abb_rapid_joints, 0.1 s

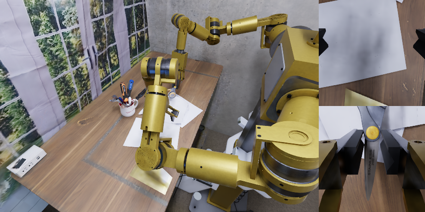R joints -18 83 56 -57 44 115 -37, 478 -126 131, 2 10 -99, 99 -15 0, 20. L joints 15 72 -45 -91 -78 111 7, 424 190 162, 0 -35 -94, -100 -7 3, 91. Camera 193 720 781, 31 -66 -68, -91 -42 -1
T_ROB_R: MoveAbsJ [-17.7,82.9,55.5,-57.1,43.5,114.9,-37.1], vmax, fine, tool0;
T_ROB_R: g_MoveTo 19.8;
T_ROB_L: MoveAbsJ [14.9,71.6,-45.2,-91.0,-77.5,110.8,7.3], vmax, fine, tool0;
T_ROB_L: g_MoveTo 91.0;

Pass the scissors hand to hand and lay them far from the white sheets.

T_ROB_R: MoveAbsJ [-16.5,87.5,54.6,-56.0,43.3,115.0,-38.0], vmax, fine, tool0;
T_ROB_R: g_MoveTo 0.0;
T_ROB_L: MoveAbsJ [12.1,76.6,-43.2,-81.8,-77.6,107.5,20.3], vmax, fine, tool0;
